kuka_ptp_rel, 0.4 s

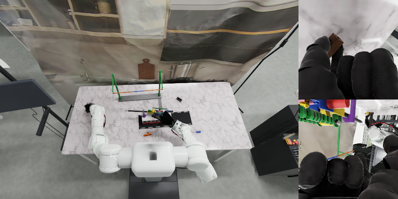R joints -104 -66 77 -106 -80 -38 -26, 351 -25 206, -1 86 -51, -73 -36 -58, 48, tips -11 -131 203, -15 -179 194, -12 -132 120, 20 -127 119, 24 -145 107. L joints 59 -59 -76 -45 83 16 -29, 539 560 23, 9 -3 -100, 51 86 2, 13, tips -6 147 204, -3 161 189, -15 134 118, 3 130 110, 11 131 104. Camera -185 2 1382, 52 1 -85, -2 -100 -2

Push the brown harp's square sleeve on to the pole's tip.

R: GRIP(49.7)
L: PTP_REL {A1 0.73, A2 0.74, A3 -0.19, A4 -2.15, A5 -0.12, A6 -0.08, A7 -1.64}
L: GRIP(0.0)
